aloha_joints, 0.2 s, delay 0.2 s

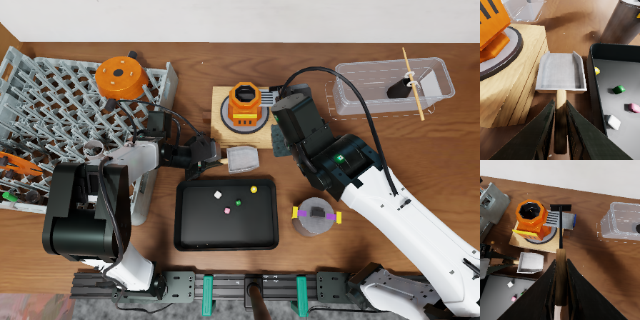R joints 38 83 72 -41 19 20, 344 -68 219, 66 7 -75, 15 -99 4, 13. L joints -3 107 52 -21 55 74, 320 99 48, 10 -82 -57, -99 -12 0, 14. Camera 64 35 789, 33 1 -94, 1 -100 0
[-0.060, 1.867, 0.900, -0.365, 0.954, 1.286, 0.16, 0.661, 1.455, 1.255, -0.713, 0.338, 0.356, 0.15]

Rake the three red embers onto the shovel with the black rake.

[-0.060, 1.867, 0.900, -0.365, 0.954, 1.286, 0.00, 0.766, 1.425, 1.319, -0.834, 0.283, 0.397, 0.00]
